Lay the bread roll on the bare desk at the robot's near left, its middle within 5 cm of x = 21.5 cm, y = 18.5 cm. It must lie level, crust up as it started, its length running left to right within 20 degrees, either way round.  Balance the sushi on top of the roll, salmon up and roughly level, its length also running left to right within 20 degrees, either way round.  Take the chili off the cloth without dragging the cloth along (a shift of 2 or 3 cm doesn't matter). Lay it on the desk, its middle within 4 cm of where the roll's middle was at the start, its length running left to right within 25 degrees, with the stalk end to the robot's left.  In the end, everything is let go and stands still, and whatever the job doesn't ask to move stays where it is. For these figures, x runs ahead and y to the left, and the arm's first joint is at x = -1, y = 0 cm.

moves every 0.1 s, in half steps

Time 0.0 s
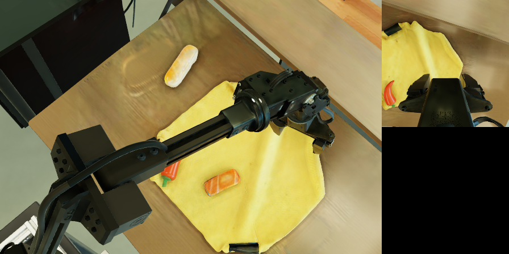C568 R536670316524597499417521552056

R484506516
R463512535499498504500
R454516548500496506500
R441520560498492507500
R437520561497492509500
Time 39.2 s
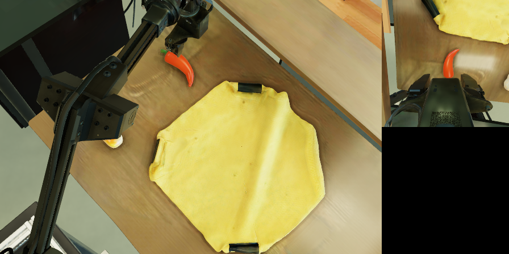C568 R495684370496600498560504580055

R497494503
R496494501
R494494502
R497496503
R497494503
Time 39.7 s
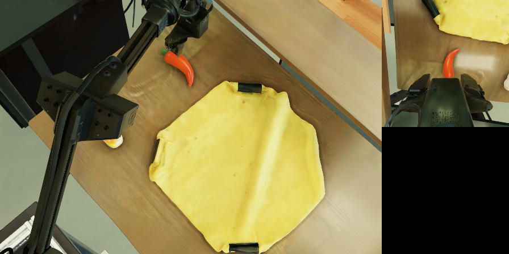C568 R495684370496600498560504580055

R496494501
R496494501
R497496503
R497494503
R496494501
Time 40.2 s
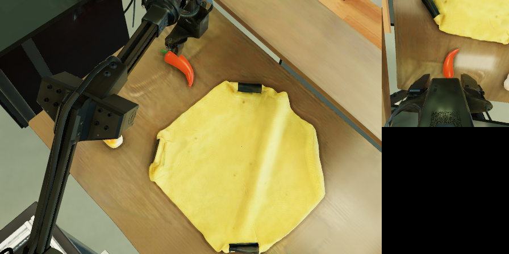C568 R495684370496600498560504580055

R496494501
R497496503
R497494503
R496494501
R496494501
R497496503
R497494503
R496494501
R496494501
done
